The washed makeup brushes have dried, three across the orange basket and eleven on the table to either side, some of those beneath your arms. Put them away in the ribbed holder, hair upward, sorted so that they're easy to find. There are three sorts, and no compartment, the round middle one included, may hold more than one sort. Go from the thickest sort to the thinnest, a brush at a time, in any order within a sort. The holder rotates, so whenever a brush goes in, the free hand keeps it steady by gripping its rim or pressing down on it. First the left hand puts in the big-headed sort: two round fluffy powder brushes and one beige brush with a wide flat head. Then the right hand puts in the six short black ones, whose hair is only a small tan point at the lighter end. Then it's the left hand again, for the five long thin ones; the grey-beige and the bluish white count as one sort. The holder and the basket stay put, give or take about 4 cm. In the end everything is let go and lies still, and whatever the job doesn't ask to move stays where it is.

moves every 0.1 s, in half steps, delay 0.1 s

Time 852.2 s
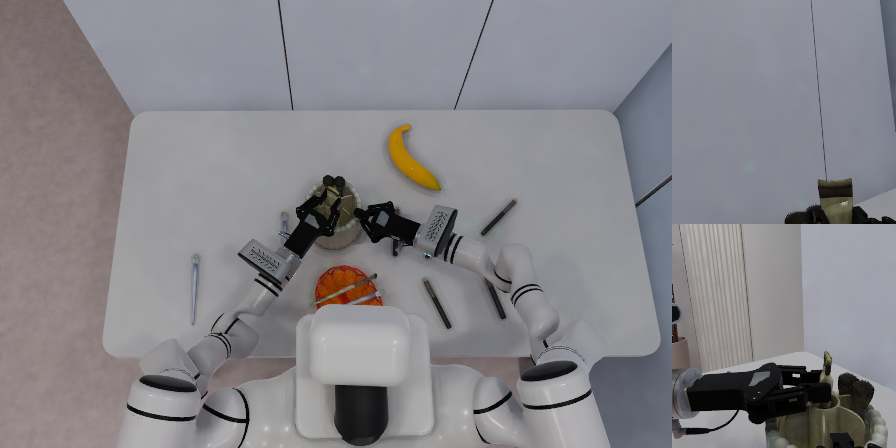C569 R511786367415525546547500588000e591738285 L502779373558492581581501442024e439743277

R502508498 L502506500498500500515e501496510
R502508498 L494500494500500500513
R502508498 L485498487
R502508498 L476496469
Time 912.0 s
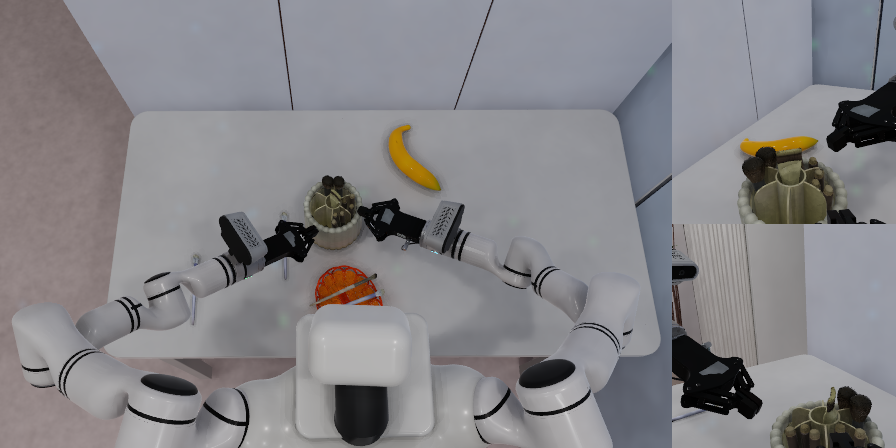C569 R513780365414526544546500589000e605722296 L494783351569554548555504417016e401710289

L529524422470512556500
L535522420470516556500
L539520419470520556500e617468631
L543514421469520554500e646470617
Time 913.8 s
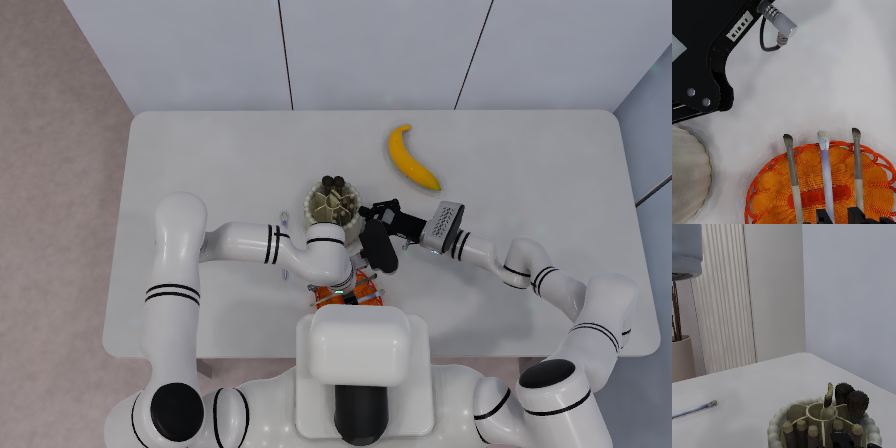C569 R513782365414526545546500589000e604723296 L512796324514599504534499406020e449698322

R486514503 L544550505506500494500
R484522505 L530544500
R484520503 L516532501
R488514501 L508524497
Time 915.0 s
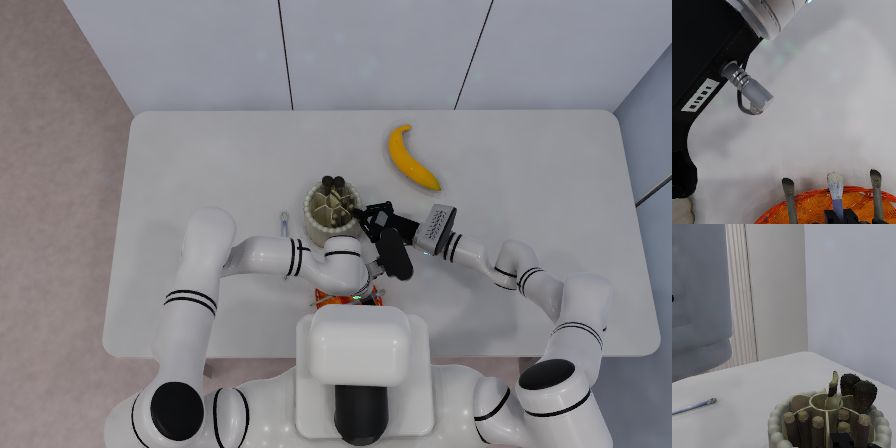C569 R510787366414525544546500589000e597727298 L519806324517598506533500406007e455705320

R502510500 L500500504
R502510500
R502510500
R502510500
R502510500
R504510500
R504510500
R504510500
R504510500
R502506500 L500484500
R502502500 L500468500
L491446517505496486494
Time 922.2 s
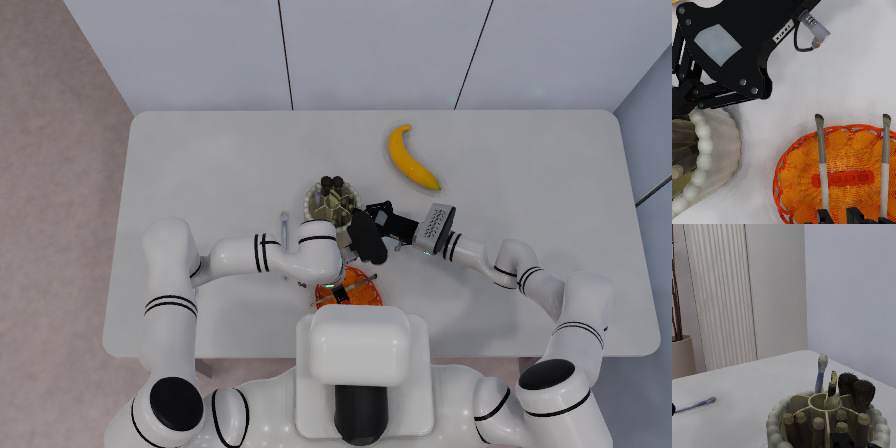C569 R510787366414525544546500589000e598727298 L504794328508599508541504409018e446711317

L556554522
L545550515
L530542506
L514530503
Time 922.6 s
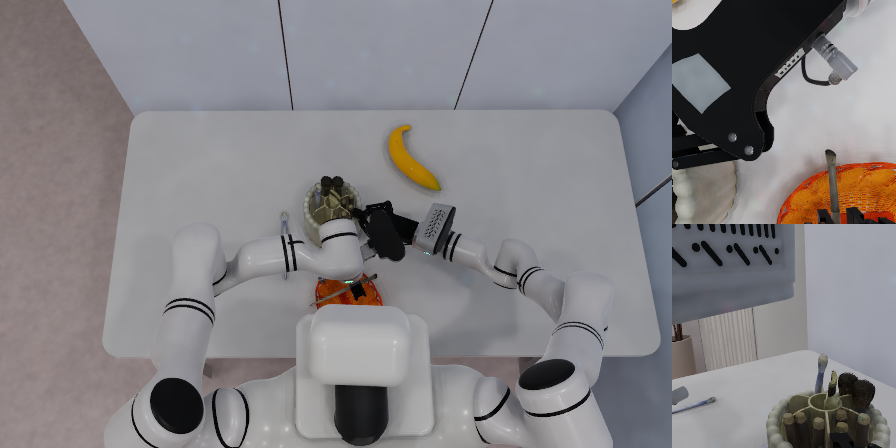C569 R510787366414525544546500589000e598727298 L512804332508599508541504409018e453714315

L508522501
L506512502500500498482
L504504502500500500482
L502498502500500500491e503486508
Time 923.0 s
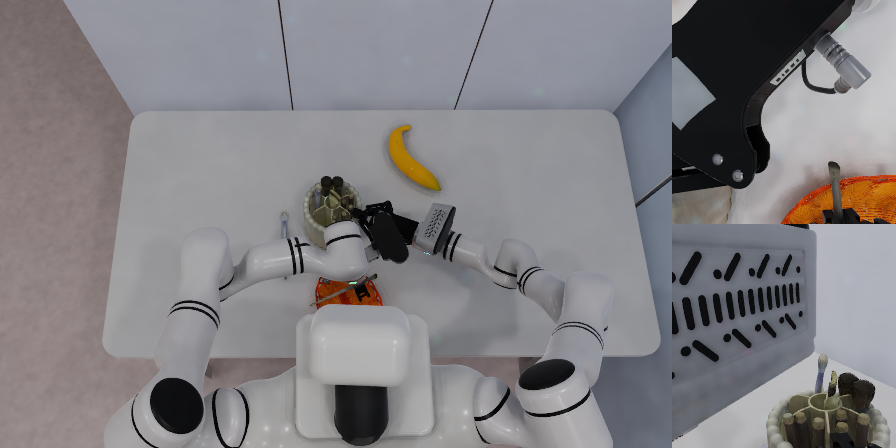C569 R510787366414525544546500589000e598727298 L514807332509599508541503409006e455715315

L502494500500500500495e501482510
L500494502502500500495
L500496504502500500495
L498498504
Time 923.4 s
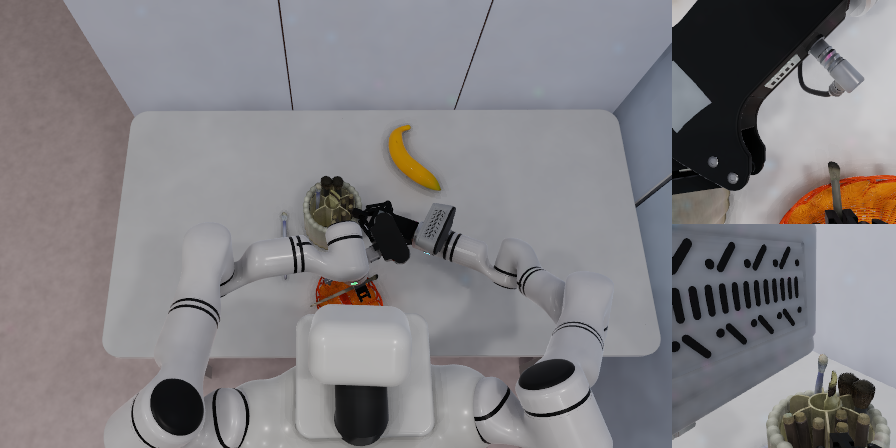C569 R510787366414526544546500589000e598727298 L514806331509599508541503409006e455713316

L498498504
L498500504
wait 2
L498484502
L500468502
L494448506507500484495
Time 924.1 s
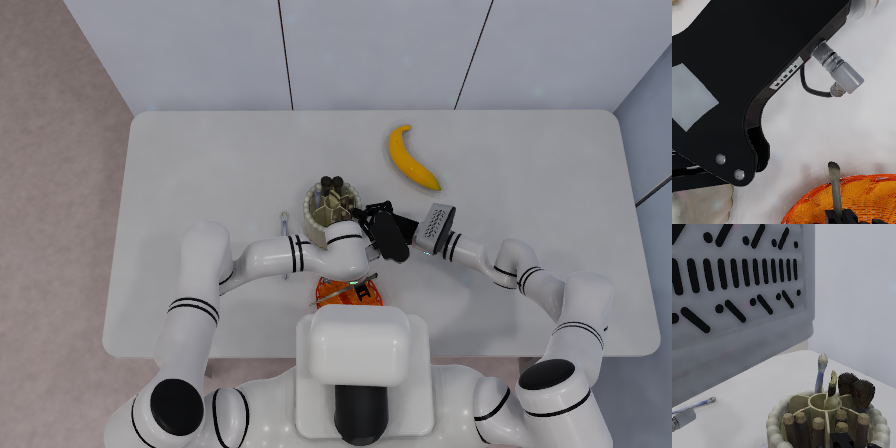C569 R510787366414526544546500589000e598727298 L514803332509599508541504409006e450713316

L485438513516500467495
L466430530523494456495
L459424541527490450495
L459418553529486446495
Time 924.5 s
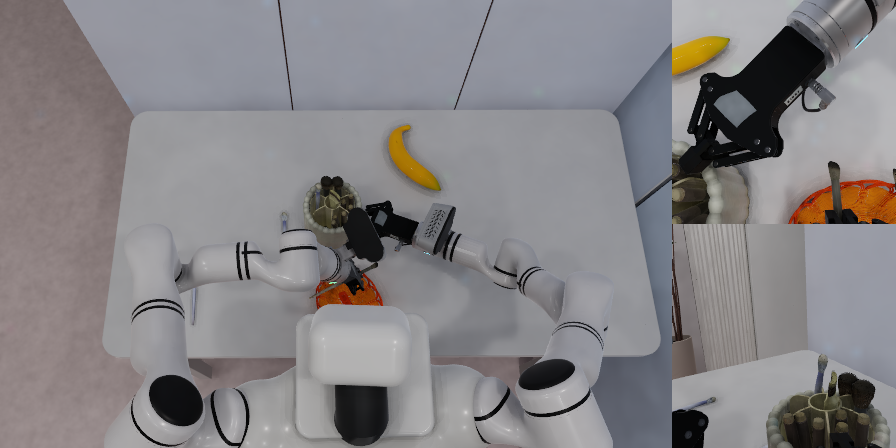C569 R510787366414526544546500589000e598727298 L513790335534592520541505409006e432712312

L458418561531484446495
L460418569535482446495e389532357
L460420571534480444495e422536355
L464428566532478442495
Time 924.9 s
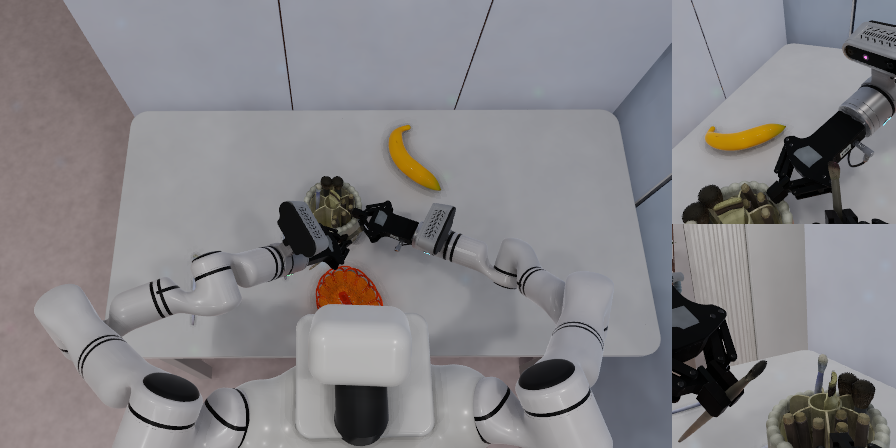C569 R510787366414526544546500589000e598727298 L508771348564563544552507415006e407717291

L466432568530478444495
L472440562531480446495
L478444560531482448495
L485464545527488456495
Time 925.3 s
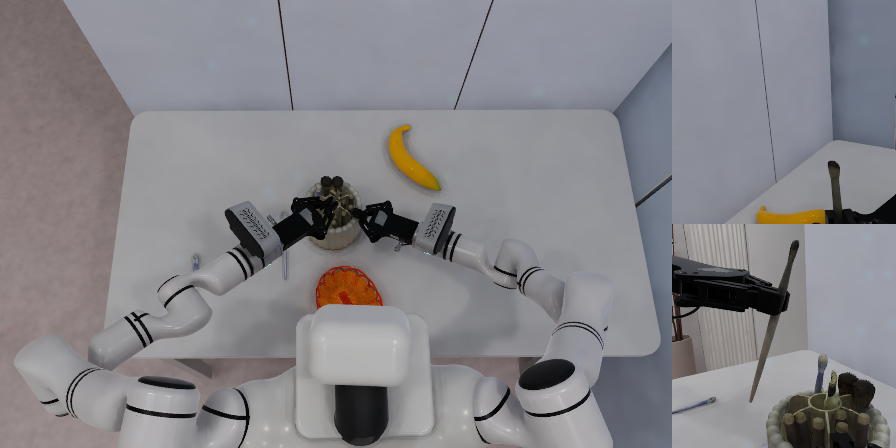C569 R510787366414526544546500589000e598727298 L501756363573518566567502426006e403722276

L492472537526492462495
L503484518515496479495
L510490501505500492495
L506496498
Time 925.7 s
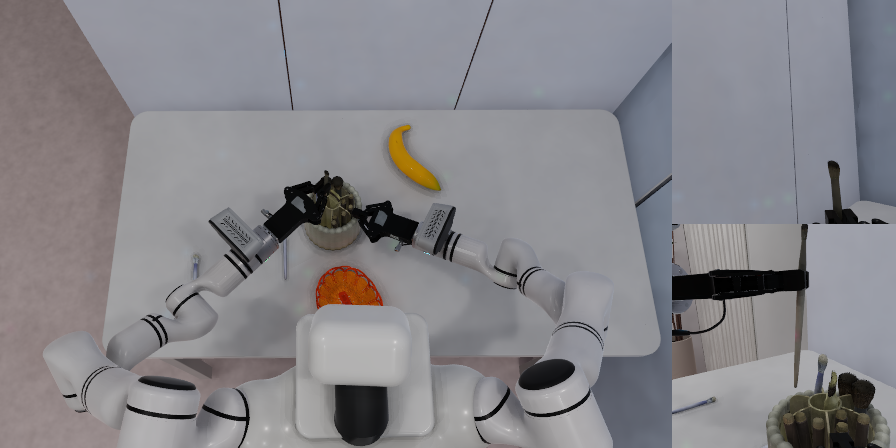C569 R510787366414526544546500589000e598727298 L500753368572498570570499428006e408727277

hold
hold
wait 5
R500504498 L500510498
R502508498 L500520496
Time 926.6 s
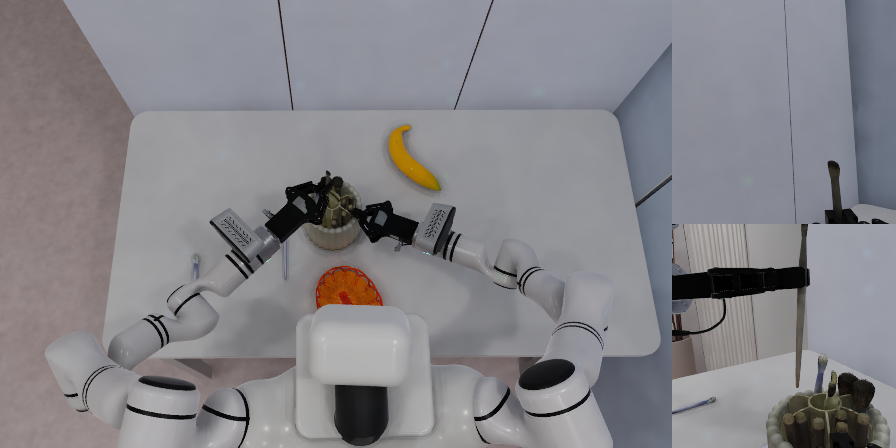C569 R510787366414525544546500589000e598727298 L500753368572497569569499428006e409728277

R502508498 L498548494
R502508498 L498570494
R502508500 L499590492
R502508500 L503588492
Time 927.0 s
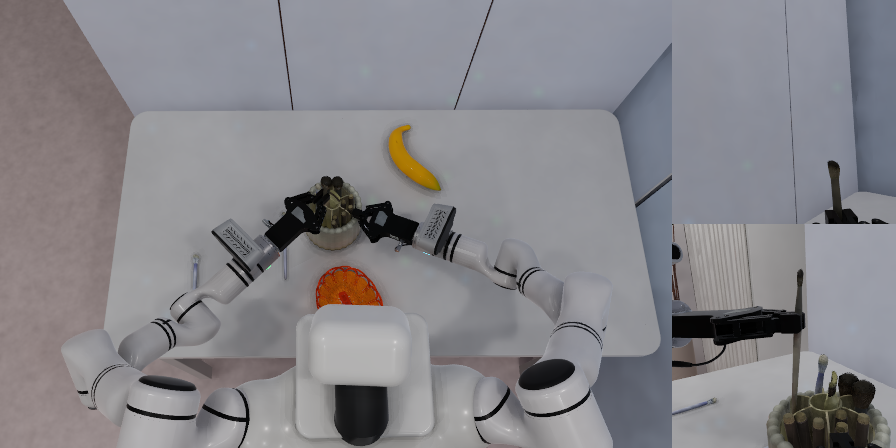C569 R510787366414525544546500589000e597727298 L498768367572498570570499428006e415731279

R502508500 L507572491
R502508500 L512550493
R502508500 L510524495
R502508500 L508508497
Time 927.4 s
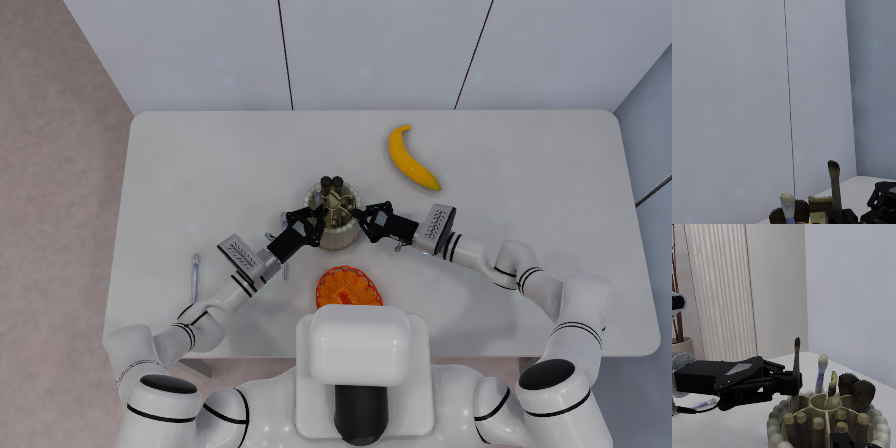C569 R510787366414525544546500589000e597727298 L499780366572498570570499428006e425737281

R502508500 L504502500500500500514
R502508500 L500508500498500500511
R502508500 L494504494500500500508
R502508500 L487500489
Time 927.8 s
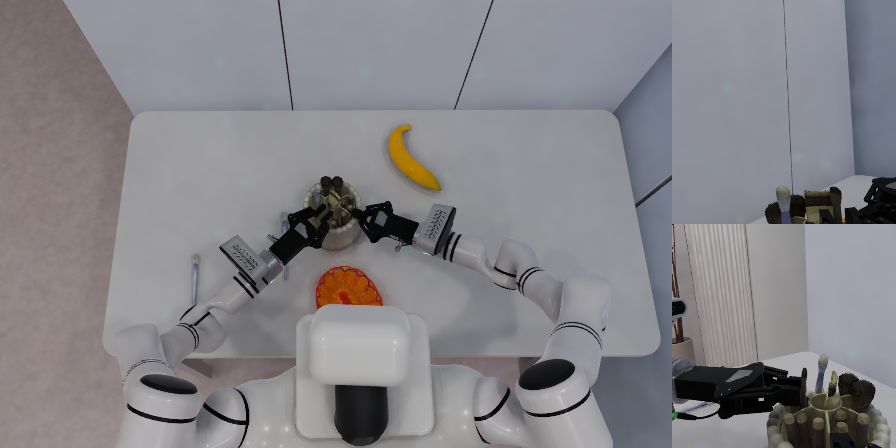C569 R510786366414525544546500589000e597727298 L499780365572498569569499428016e425737281

R502508500 L472492474
R502508500 L456490465
R500504500 L461500454489502517500
R500500500 L475510448480508531500
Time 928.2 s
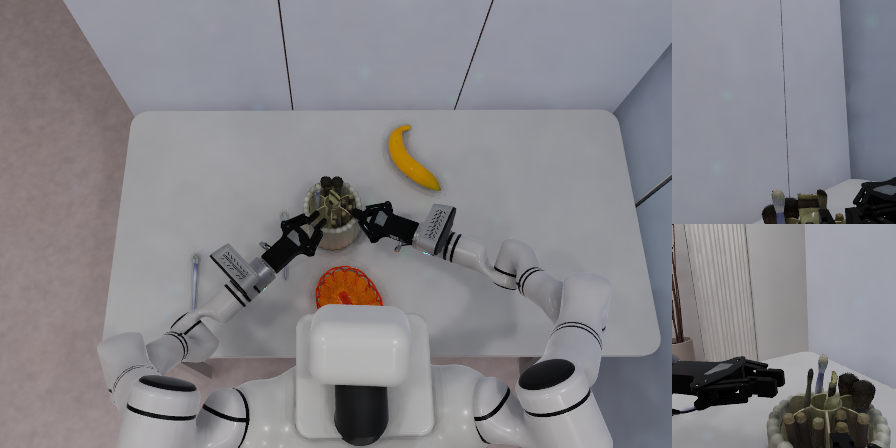C569 R510787366414525544546500589000e597727298 L496778358573501568568499427016e417733277

L482518439473514542500
L486532437467516552500
L501530430466520556500
L505532429464524558500
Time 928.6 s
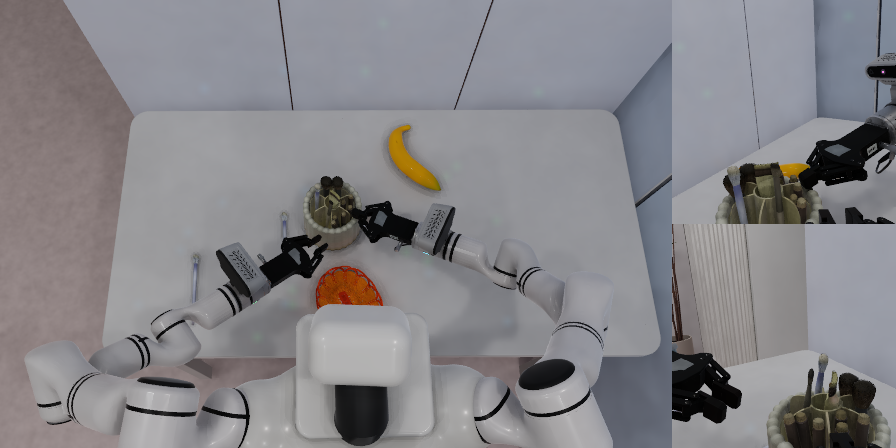C569 R510787366414525544546500589000e598727298 L497781346575534557559502420016e401721274

L513530425464526558500
L517526427466528558500
L525524426468528558500
L530520432470528558500e599492638
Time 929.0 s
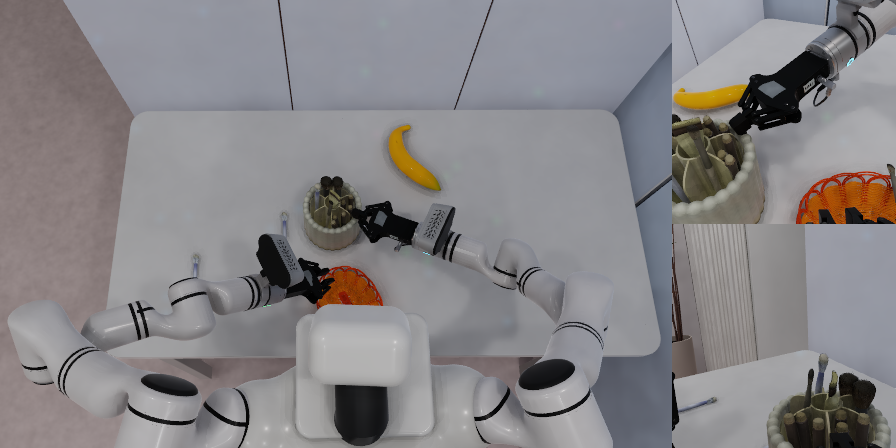C569 R510787366414525544546500589000e598727298 L499788330560575529544500410016e402711289

L538512433473526554500e631496628
L538510429473522550500
L532504444479520543500
L529500456482516539500
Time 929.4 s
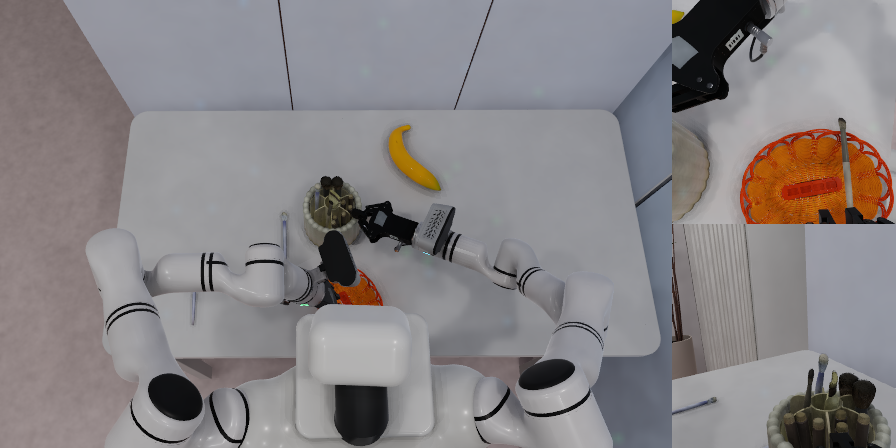C569 R510787366414525544546500589000e598727298 L505792317525597503529495405016e428708314

L518498475489510521500
L511496485496506504500
hold
hold
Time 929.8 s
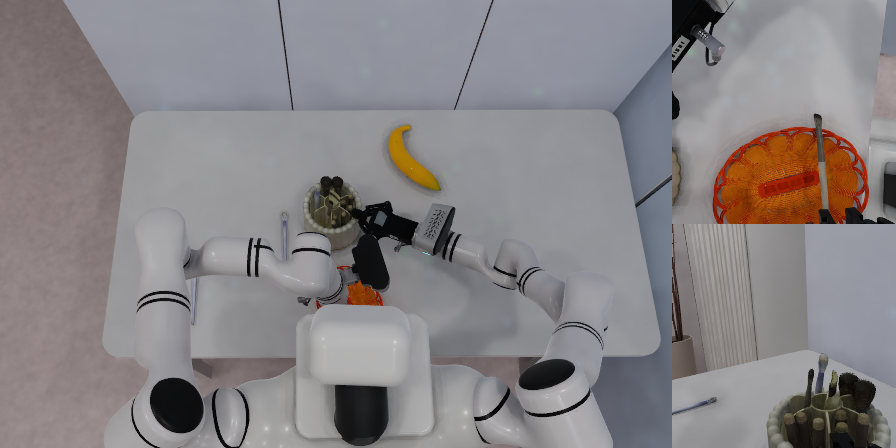C569 R510787366414525544546500589000e598727298 L507792313517599498526493404016e441706319

hold
R498498500 L514514503
R496496498 L530528506
R498498498 L551544507
L563552506
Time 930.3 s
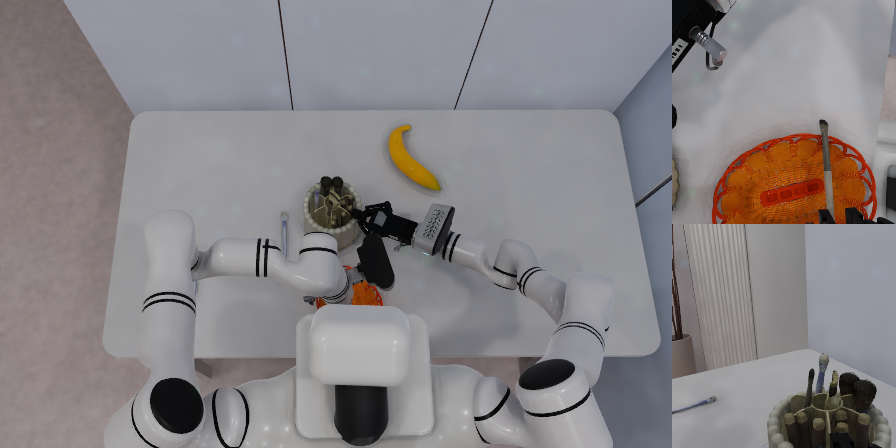C569 R510787366414526544546500589000e598727298 L512797315516599498527493404016e446708318

L550548503
L536540496
L518530497
L510522497
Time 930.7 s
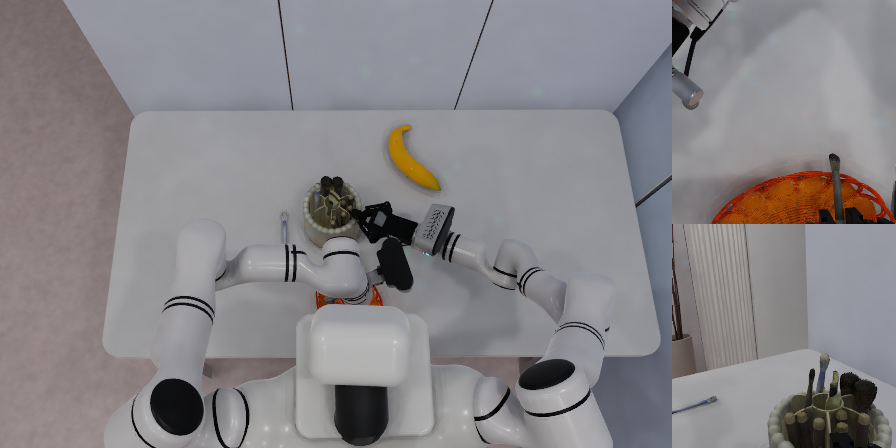C569 R510787366414526544546500589000e598727297 L519806316516599497526493404016e453712316

L506512500500500500484
L506504500500500500485
L504496500500500500493
L502492500500500500495
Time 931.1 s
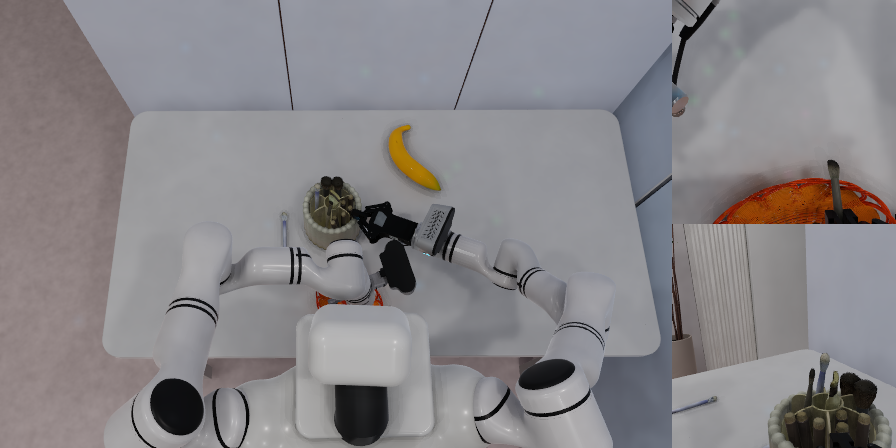C569 R510787366414526544546500589000e598727297 L520807316516599498526493404006e455713316

L502494500500500500495
L502498500500500500495
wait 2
L500482502
R500502500 L500466500
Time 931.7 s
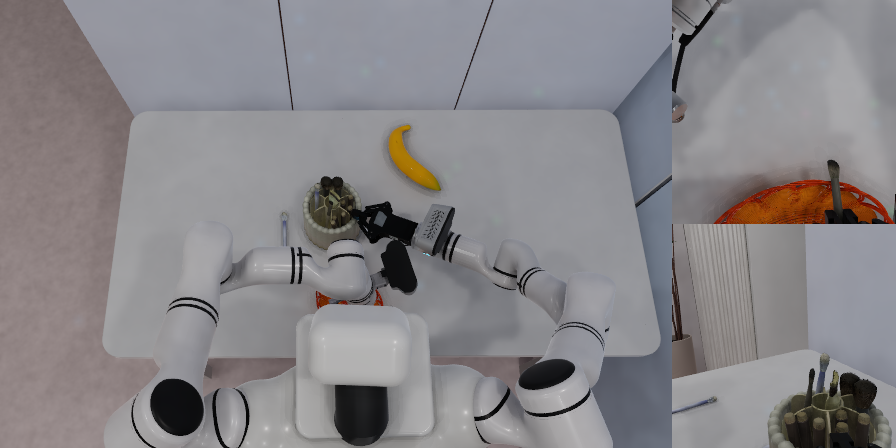C569 R510787366414526544546500589000e598727297 L520805315516599497526493404006e452712316

L489448523505496484495
L479440545510490469495
L457432579517480457495
L450424591523476450495
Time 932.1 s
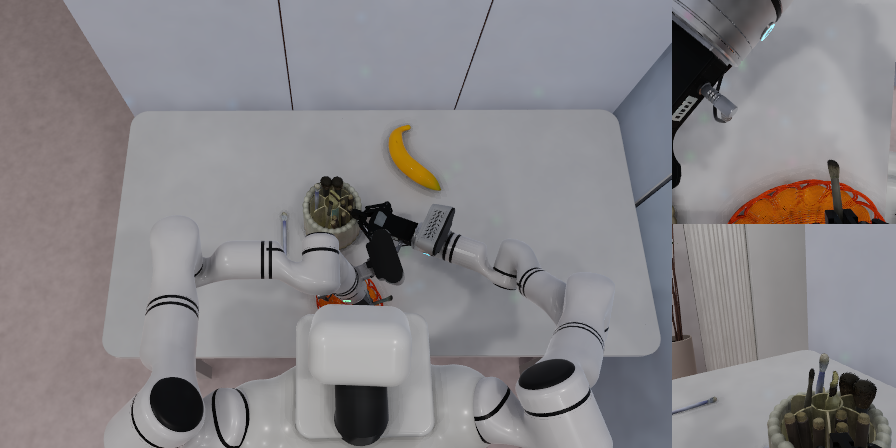C569 R510787366414526544546500589000e598727297 L519792322536593505530493405006e436710313

L436420602527470448495
L435418606529466446495
L433418607533462446495e385532357
L433420605535460446495e422542353
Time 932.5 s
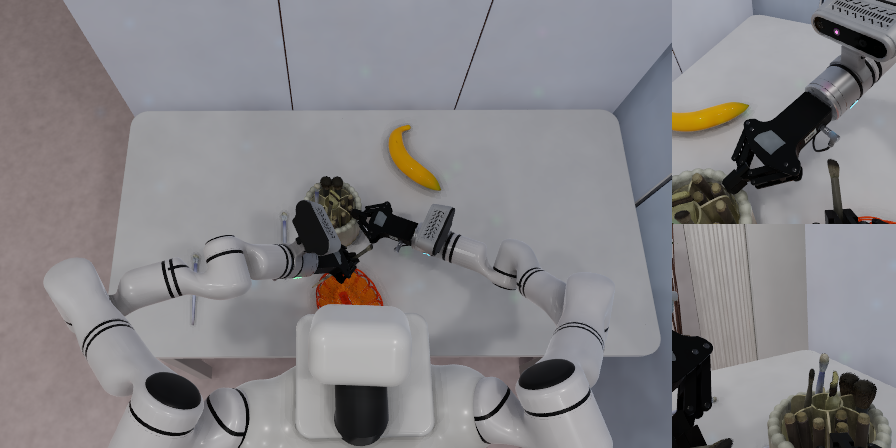C569 R510787366414526544546500589000e598727297 L511776341563572529545497411006e410712298

L438428598535460448495
L440432600535458448495
L454438593535460450495
L461446585535462454495
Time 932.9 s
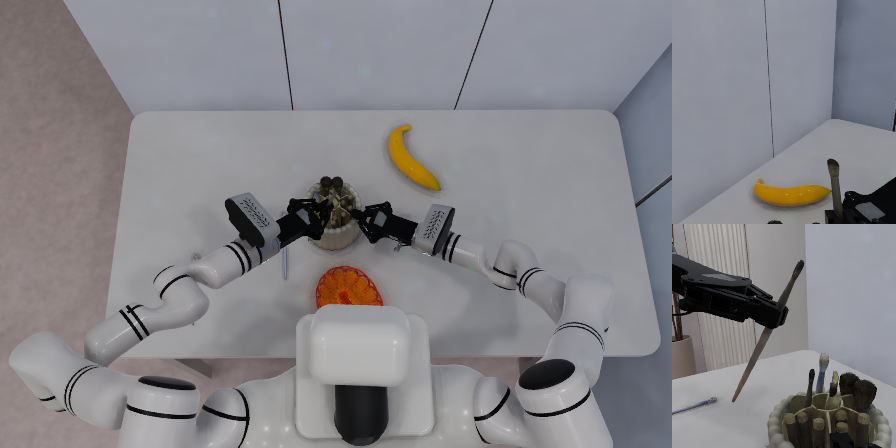C569 R510787366414526544546500589000e598727297 L498758365569528567570498428006e403722275

L476464570533468460495
L488476557532472464495
L500488528519484481495
L510488505505496492495
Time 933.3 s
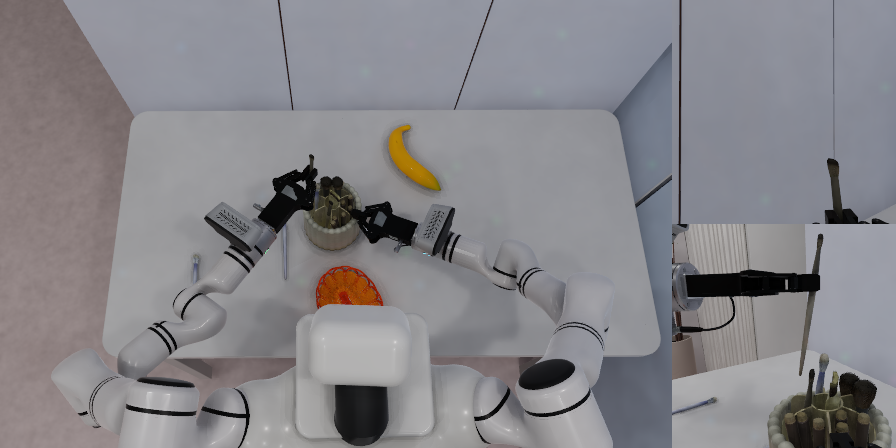C569 R510787366414526544546500589000e598727297 L494754377558499582581493442006e411731272

L504494498e497496508
Le495494508
hold
hold
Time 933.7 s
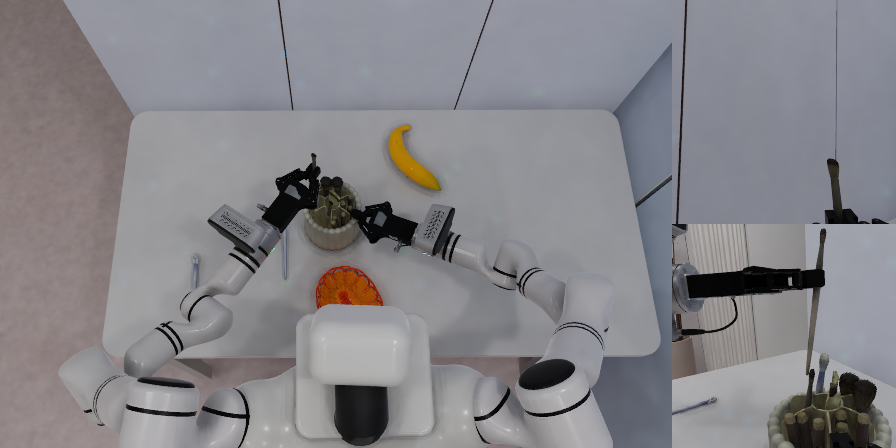C569 R510787366414526544546500589000e598727297 L494753377558498582581493442006e413732272

hold
hold
hold
hold
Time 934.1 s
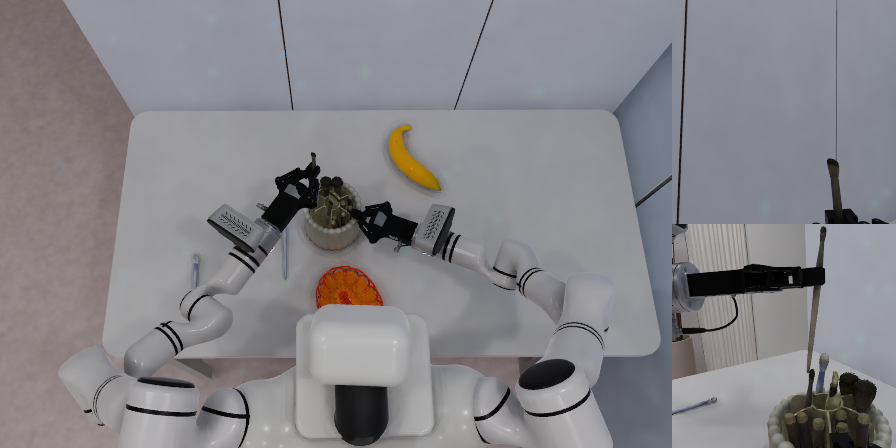C569 R510787366414526544546500589000e598727297 L494753377558498582581493442006e413732272

hold
hold
R502506500 L500512500
R502510500 L500524500502502498495
R502508498 L498554496
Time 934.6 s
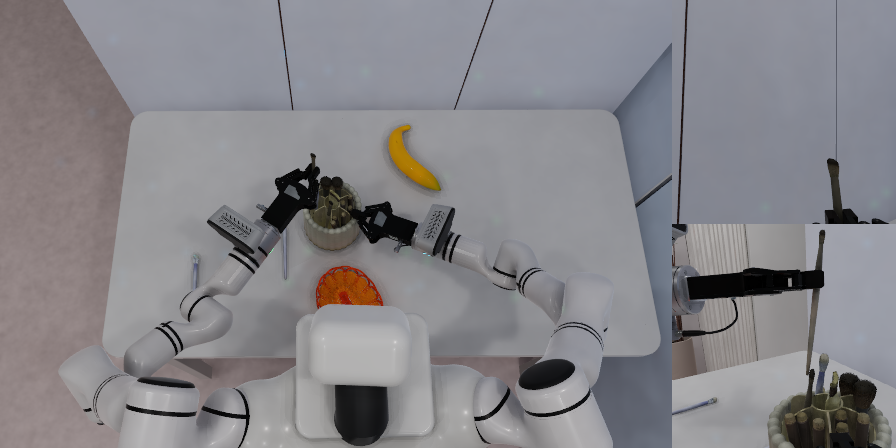C569 R510787366414525544546500589000e598727297 L494755377558498582581492442006e413732273

R502508498 L499572492
R502508500 L501588490
R502508500 L503588490
R502508500 L507570490
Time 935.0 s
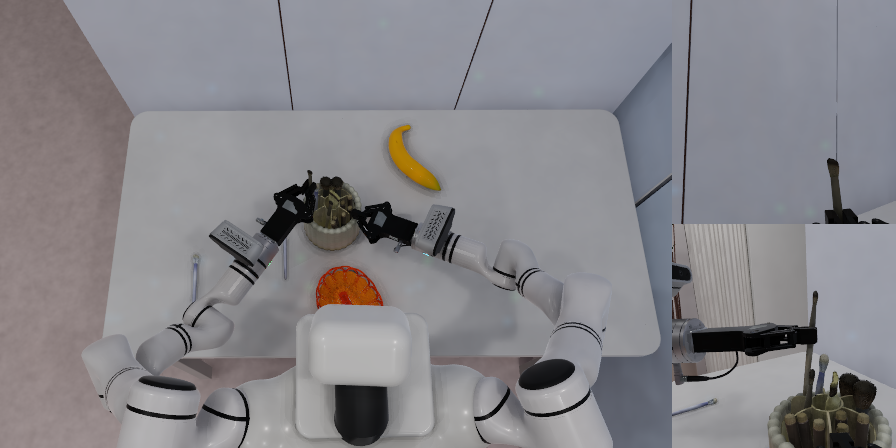C569 R510787366414525544546500589000e597728297 L491774375558498582581493442006e420736278

R504508498 L511552491
R504508498 L512526493
R504508500 L512512495
R502508500 L506504498500502498514
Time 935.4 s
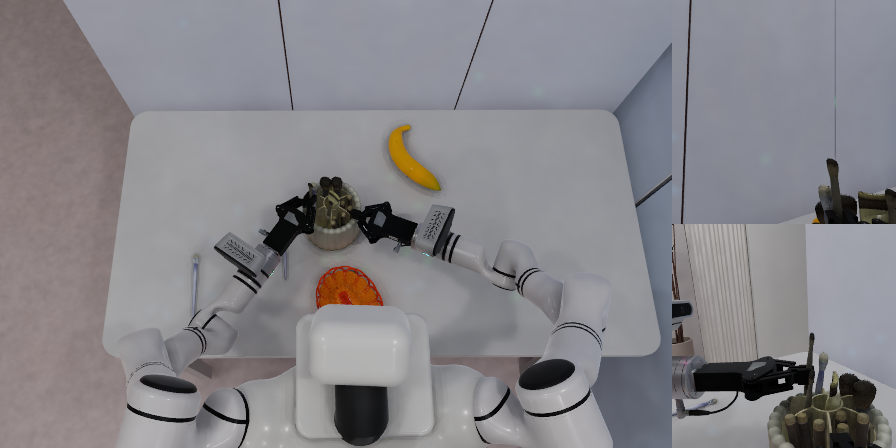C569 R510787366414525544546500589000e597728297 L492781374558497581581493442006e429739280

R504508500 L504508498500500498511
R504508500 L499502492500500500508
R504508500 L497500484
R504508500 L478496469
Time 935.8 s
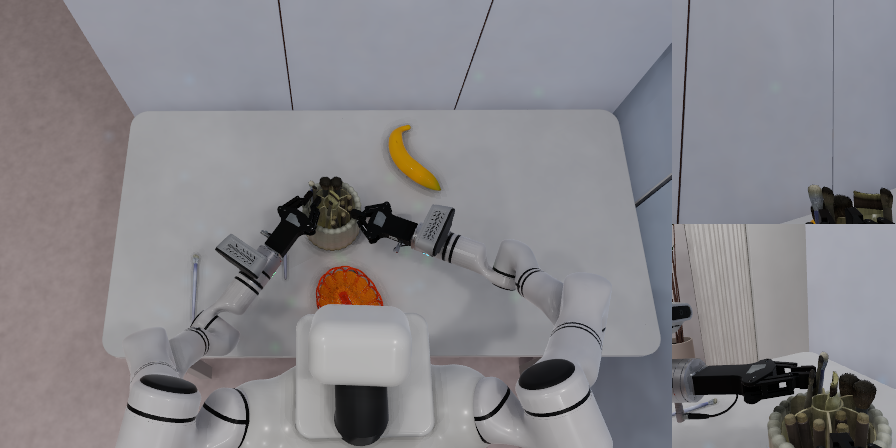C569 R510787366414525544546500589000e597728297 L492780373558496581581492441016e427738279

R504508500 L465496458
R502504500 L457502459482502503500
R502500500 L456512467464506506500
L448524475449506511505
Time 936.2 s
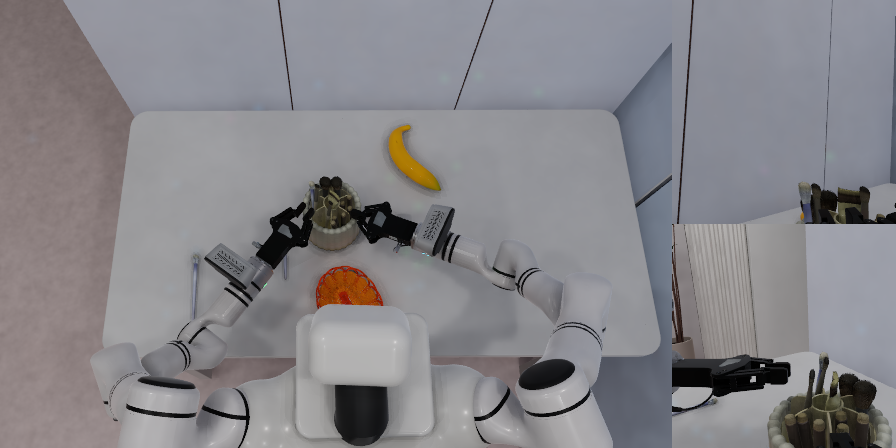C569 R509787366414525544546500589000e597727297 L488779365561506579579486440016e415733274

L449536479441504516505
L451542483435502518500
L455546485431500518500
L463544488431496520500
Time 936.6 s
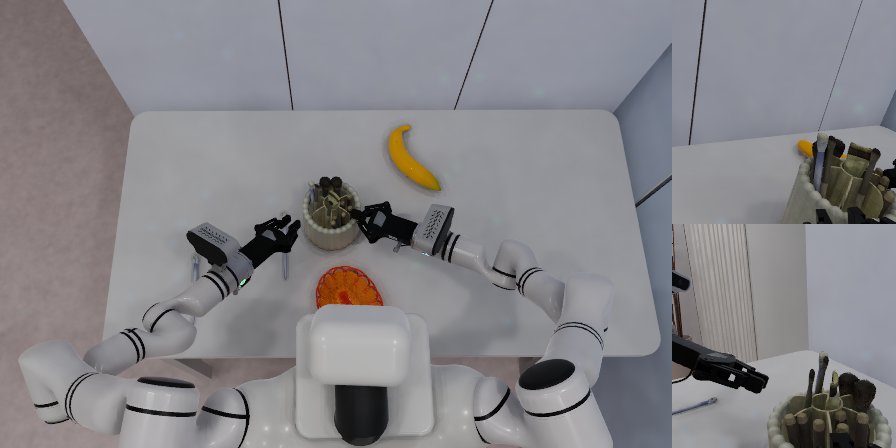C569 R510787366414525544546500589000e598727297 L479787361560547565580467450020e401719275

L469544488431492524500
L479546481431486524500e528506558
L485542481436484528500e546500589
L495536484444482530500
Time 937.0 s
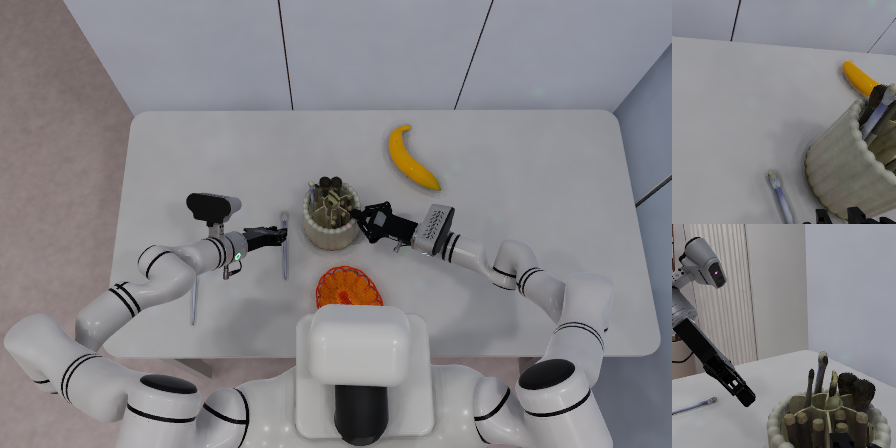C569 R510787366414526544546500589000e598727297 L472797357542583538591464478020e403714287

L499526490450480531500
L508518493462482529500
L512512493468484526500
L512506493483492515500
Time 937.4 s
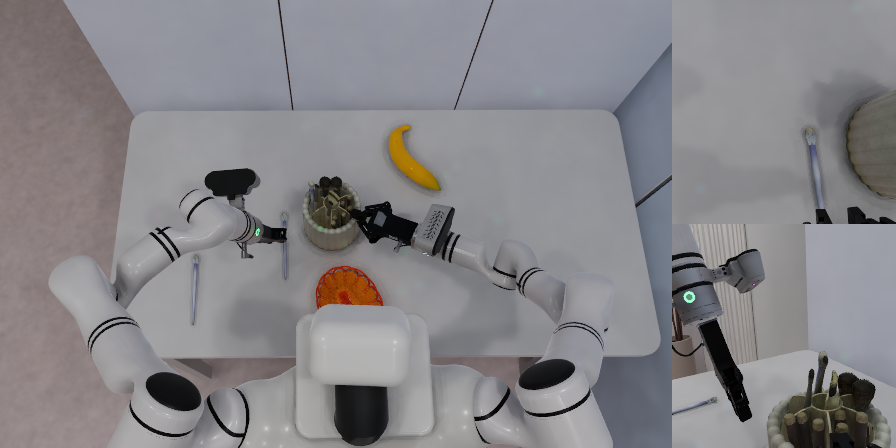C569 R510787366414526544546500589000e598727297 L471802356521596517598479500020e414711304

L512500499
L502502496
hold
hold
